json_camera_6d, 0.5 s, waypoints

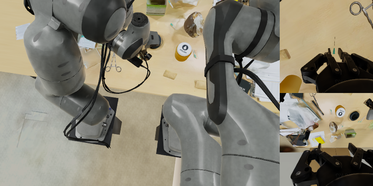R 310 -264 645, 9 -24 97, -99 -16 5, 88. L -1 -193 1047, 0 22 97, -79 -59 14, 30. Camera 989, 0 -23 -97
{"right": {"position": [0.310, -0.264, 0.645], "rotation": [-0.148, 0.956, 0.254, -0.985, -0.165, 0.046], "gripper": 0.088}, "left": {"position": [-0.001, -0.193, 1.047], "rotation": [-0.610, 0.773, -0.175, -0.792, -0.594, 0.140], "gripper": 0.030}}

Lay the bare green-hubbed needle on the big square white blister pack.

{"right": {"position": [0.310, -0.264, 0.645], "rotation": [-0.148, 0.956, 0.254, -0.985, -0.165, 0.046], "gripper": 0.088}, "left": {"position": [-0.001, -0.194, 1.047], "rotation": [-0.610, 0.773, -0.175, -0.792, -0.594, 0.140], "gripper": 0.000}}
